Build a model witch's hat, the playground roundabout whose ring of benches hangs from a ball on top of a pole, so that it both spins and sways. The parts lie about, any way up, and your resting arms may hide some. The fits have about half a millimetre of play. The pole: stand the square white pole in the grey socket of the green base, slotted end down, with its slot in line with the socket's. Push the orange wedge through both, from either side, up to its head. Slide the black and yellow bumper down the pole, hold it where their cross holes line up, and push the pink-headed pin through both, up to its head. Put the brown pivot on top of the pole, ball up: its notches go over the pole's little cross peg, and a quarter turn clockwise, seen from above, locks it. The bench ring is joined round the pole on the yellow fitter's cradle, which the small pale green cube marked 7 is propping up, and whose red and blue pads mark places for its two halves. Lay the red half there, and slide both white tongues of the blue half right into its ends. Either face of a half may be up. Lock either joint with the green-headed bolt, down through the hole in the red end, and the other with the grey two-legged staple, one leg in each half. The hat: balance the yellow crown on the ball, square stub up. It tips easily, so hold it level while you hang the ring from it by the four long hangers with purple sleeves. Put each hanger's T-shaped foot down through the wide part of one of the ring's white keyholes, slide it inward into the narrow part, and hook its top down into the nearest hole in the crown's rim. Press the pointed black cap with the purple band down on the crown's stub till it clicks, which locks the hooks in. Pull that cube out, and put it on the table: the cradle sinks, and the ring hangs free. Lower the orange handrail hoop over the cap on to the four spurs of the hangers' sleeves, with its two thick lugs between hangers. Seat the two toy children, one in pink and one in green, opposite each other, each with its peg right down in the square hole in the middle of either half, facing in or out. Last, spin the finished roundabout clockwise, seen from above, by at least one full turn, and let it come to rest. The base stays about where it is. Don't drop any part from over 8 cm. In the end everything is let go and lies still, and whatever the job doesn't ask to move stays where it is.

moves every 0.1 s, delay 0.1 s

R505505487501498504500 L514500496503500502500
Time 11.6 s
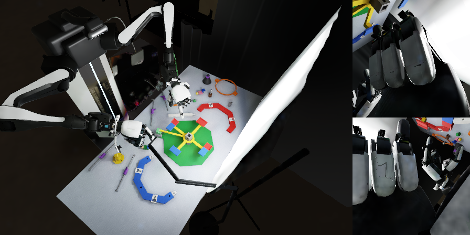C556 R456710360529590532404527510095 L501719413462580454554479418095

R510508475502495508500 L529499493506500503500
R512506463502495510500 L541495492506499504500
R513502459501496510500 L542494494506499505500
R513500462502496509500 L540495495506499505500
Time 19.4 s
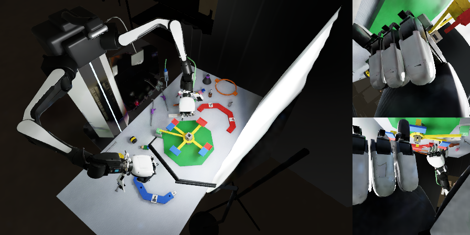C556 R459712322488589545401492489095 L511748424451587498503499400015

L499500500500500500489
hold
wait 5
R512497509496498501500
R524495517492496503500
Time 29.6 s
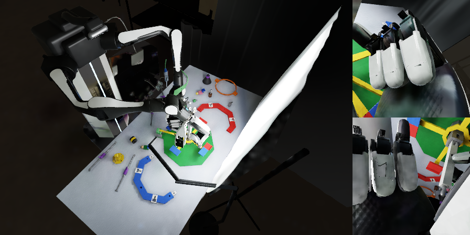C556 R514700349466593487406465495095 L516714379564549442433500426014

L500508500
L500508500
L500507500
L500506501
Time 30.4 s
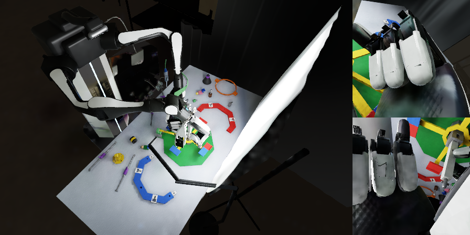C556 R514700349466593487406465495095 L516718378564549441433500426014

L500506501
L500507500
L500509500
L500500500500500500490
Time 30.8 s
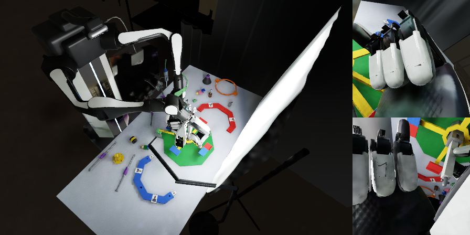C556 R514700349466593487406465495095 L516718378565547440432499426014

hold
hold
L500502500
L500502500
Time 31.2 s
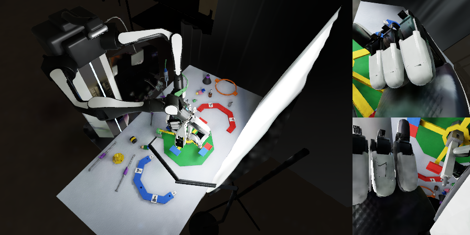C556 R514700349466593487406465495095 L516718378564547440432499427014

L500502501
L501502501
L501501500500500500521
L501501500500500500521
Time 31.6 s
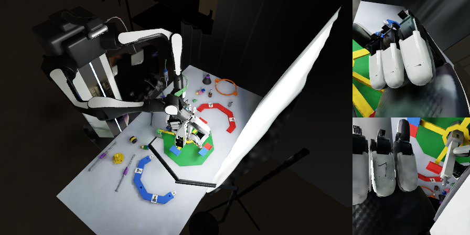C556 R514700349466593487406465495095 L516718378565547440432499426014

L499501500500500500515
L499499500499500499510
L491492510499500500507
L482486520500499501506
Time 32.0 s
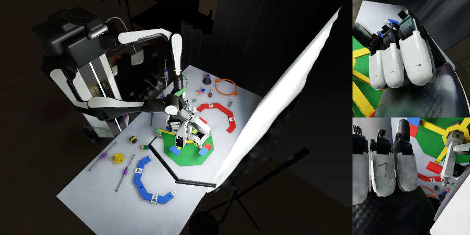C556 R514700349466593487406465495095 L516719379565548441433500426024

L484488516501500501505
L493493523502495505512
L499496533503490508511
L497497529502492507509
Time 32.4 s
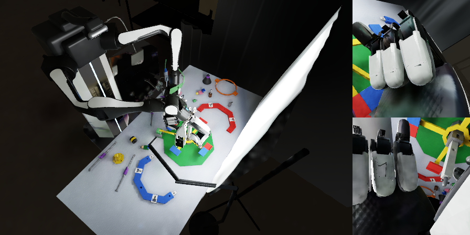C556 R514700349466593487406465495095 L511716386565552445437497423028

L493497529502492507512
L492499533502489508510
L491500530502491508508
L491502530501491508510
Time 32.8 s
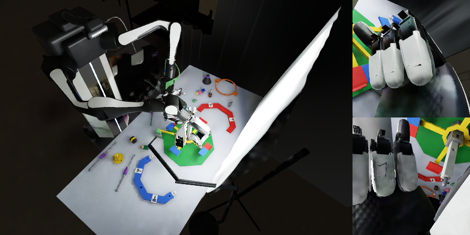C556 R514700349466593487406465495095 L509717398565561456448494415035

L493504534501488509510
L493504528501490508508
L495505527501490508509
L498507531501488509508
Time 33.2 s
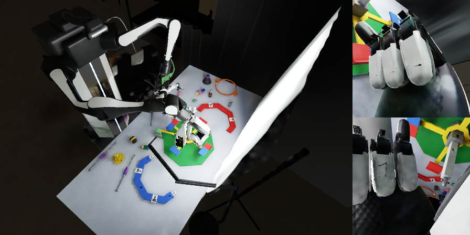C556 R514700349466593487406465495095 L507719410563570466462490408041

L500506526501490507507
L498505527501491507509
L498505532501489508508
L499504528501490507507
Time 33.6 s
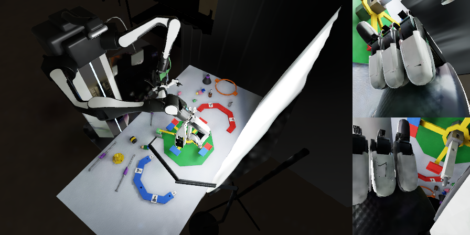C556 R514700349466593487406465495095 L506722421559578477477489403045

L496507527501490507510
L494511530501489508509
L493512528501490508507
L494516526501490507510
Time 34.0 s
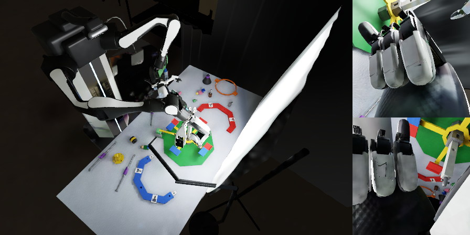C556 R514700349466593487406465495095 L505726432552584487493489401050

L495519526500490507509
L495522525501490507507
L496513514501494504506
L497511510500495503505
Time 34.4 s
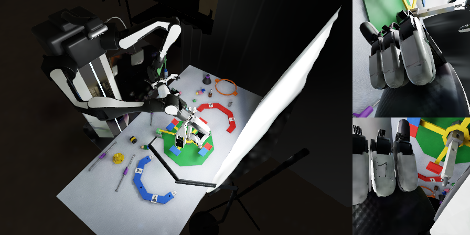C556 R514700349466593487406465495095 L504733442546589495507490401054

L497511511499495503505
L498512512500495504505
L498511510500496503500
L499507507500497501500
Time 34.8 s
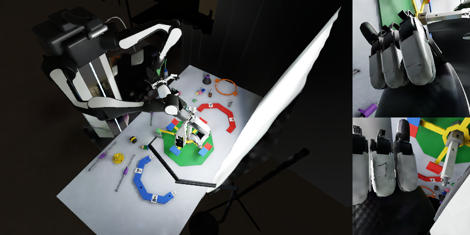C556 R514700349466593487406465495095 L503737446541591497514490401055

L499507506500498501500
L499506506500498502500
L500505506500498501500
L500504505500498501500
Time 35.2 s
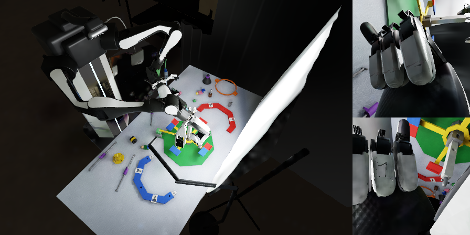C556 R514700349466593487406465495095 L502740448538592498517491402055

L500505505500498501500
L500503503
hold
hold
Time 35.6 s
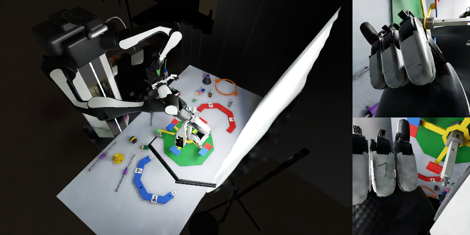C556 R514700349466593487406465495095 L502741450537593499519491402056

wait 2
L502499499500500505496
L503500498499501510500
L507497498499502511495
L512495498498502510500
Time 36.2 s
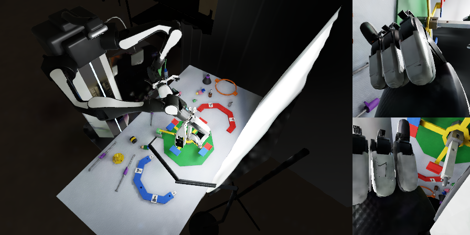C556 R514700349466593487406465495095 L500743450525597498520493402055

L512495499499501510495
L513495499499501510500
L512496499499502510495
L512496499499502510500
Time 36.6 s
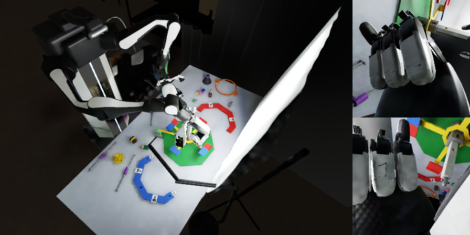C556 R514700349466593487406465495095 L502743449506600494521493402051

L512496499499502510495
L512496499499502510500
L512497500499501510495
L512497500499501510500
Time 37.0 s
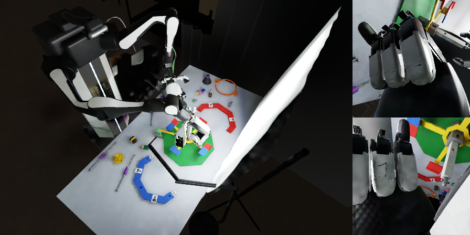C556 R514700349466593487406465495095 L503743448487599492521495402047

L512498500499502510495
L512498499499502510500
L511499499499501511495
L510500498498501511500
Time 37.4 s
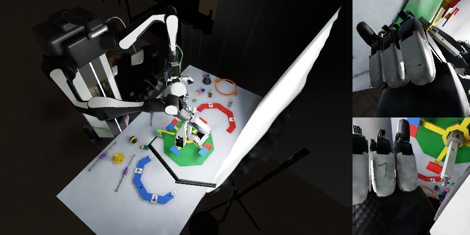C556 R514700349466593487406465495095 L505743448468594490521497402043

L510500498498502511494
L510500498498502511495
L509501498498502511494
L509501498498502511495
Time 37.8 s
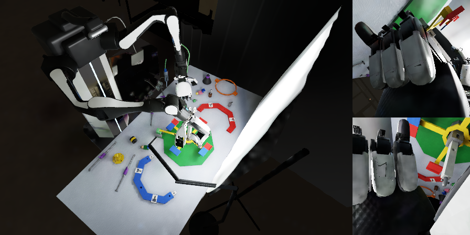C556 R514700349466593487406465495095 L507743448451586489520499402037

L509503499498501510500
L508505499498501510500
L505509499499501505500
L504511500
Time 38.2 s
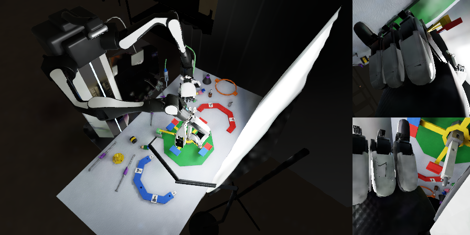C556 R514700349466593487406465495095 L510743447438577487520500402034

L500510500
L499509500
L500508500
L500508501
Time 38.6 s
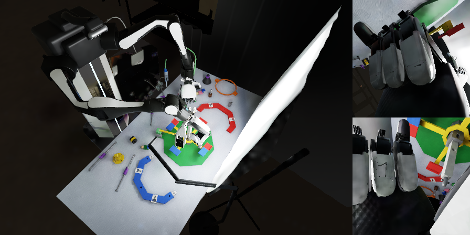C556 R514700349466593487406465495095 L510747447438577488519500402034

L500507501
L499505500
L499502499
L499502500500500500467
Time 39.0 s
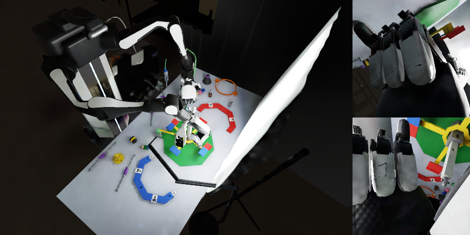C556 R514700349466593487406465495095 L510748447438577487519499402034

L499503500500500500467
L500502498500500500480
L500501499500500500489
L500501500500500500489
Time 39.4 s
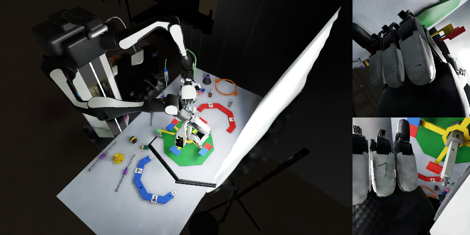C556 R514700349466593487406465495095 L510749447437577487519500402014

L499501501501500500489
hold
hold
hold
hold
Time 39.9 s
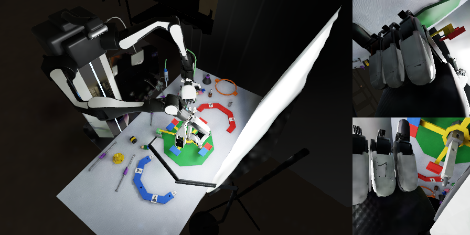C556 R514700349466593487406465495095 L510749447437577487519500402014

hold
hold
R502514494502500496500 L501487498
R504527487505500492500 L501475495501499500490
R501526484504501494500 L500476495
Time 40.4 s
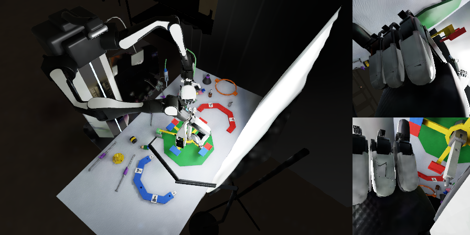C556 R516701348471595488405470494095 L509748447437577489519502402014

R496527478503504494500 L508473484500495499490
R499525475503505490500 L511473475502491500490
R500523475503504489500 L510473472502491500490
R498521475502504489500 L510477469499491499490
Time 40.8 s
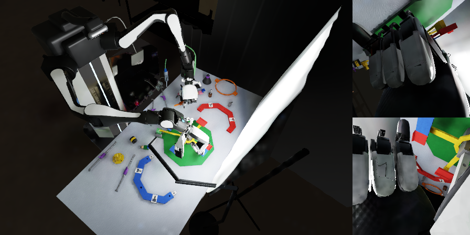C556 R517710341482598494402482496095 L511740441437577488527506404014

R496520477502504489500 L509482465497490499490
R497519479502503488500 L507483463496489500490
R496519483503502488500 L505483462498489500490
R495520487503500488500 L504484461499489500490
